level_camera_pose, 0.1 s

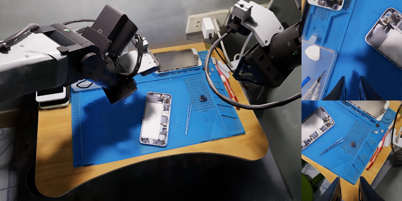R 189 341 234, -25 94 25, 71 0 71, 24. L -50 471 274, 25 92 31, 51 14 -85, 19. Camera 548, 2 90 44, 100 -3 0
R547585309475594525571500571024 L488618319525592531551514415019

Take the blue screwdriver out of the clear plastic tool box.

R547585308475594525571500570024 L480615320528592529525522406018
